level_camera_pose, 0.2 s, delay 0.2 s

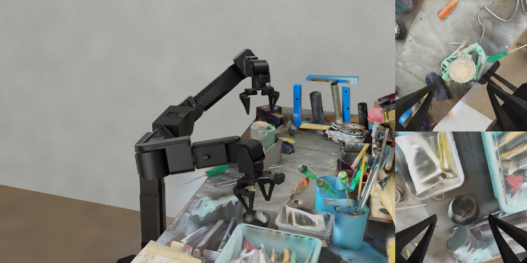R 188 711 1298, 17 97 -16, -64 -1 -76, 99. L 248 567 1795, 6 98 -18, -96 0 -29, 99. Base. Camera 800, 0 34 94, 100 0 0
R547678574517597484436499424099 L562642699506598482404500471099 B500500500

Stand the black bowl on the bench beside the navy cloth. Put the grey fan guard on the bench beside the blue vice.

L564642696502599487403499475099
